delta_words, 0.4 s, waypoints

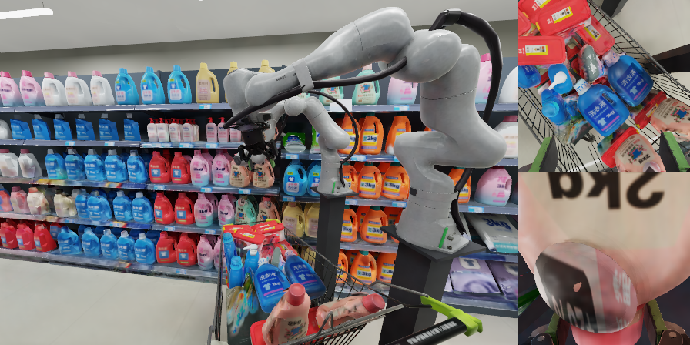R 29 204 1485, 50 4 86, -86 -1 50, 68. L 16 143 699, 28 93 25, 91 -18 -37, 88. Camera 1394, 0 23 97, 100 0 0

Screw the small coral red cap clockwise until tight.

R left 6 down 13 away 2 cw 7 tipleft 1 close 40 L close 1
